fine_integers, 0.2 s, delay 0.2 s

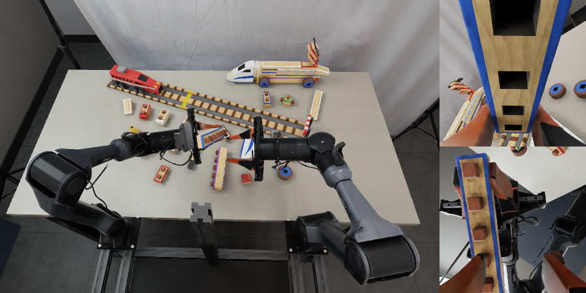R 162 -61 282, 16 93 -32, -82 -5 -56, 51. L 243 -17 233, 27 -95 -13, -77 -13 -63, 31. Camera -192 -49 903, 50 3 -86, 3 -100 -2
16158,-6113,28226,-16379,10113,5155,5061,24291,-1673,23344,11568,-17557,17619,3106

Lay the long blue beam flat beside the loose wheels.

16043,-6237,28723,-16036,9973,5171,5074,22297,-2782,21806,10766,-17775,16579,1791
